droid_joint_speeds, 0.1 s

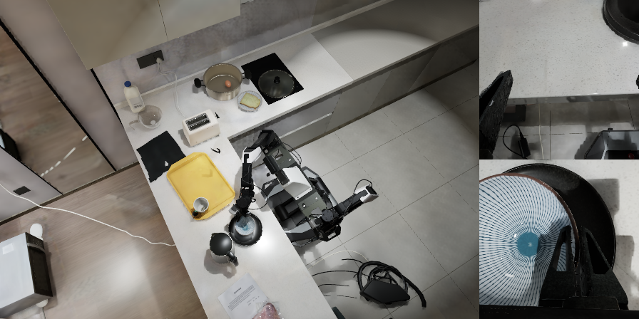R joints 55 128 -118 21 -27 18, 425 84 73, 56 35 -75, 33 -93 -18, 6. L joints 2 7 -9 2 -1 1, 159 332 139, 91 0 -41, -1 -100 -2, 100. Camera 670 590 1865, -21 -42 -88, -89 45 0

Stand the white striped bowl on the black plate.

[-0.03, 0.01, 0.18, -0.24, 0.04, -0.01, 1.00, 0.00, 0.00, 0.00, 0.00, 0.00, 0.00, 0.00]
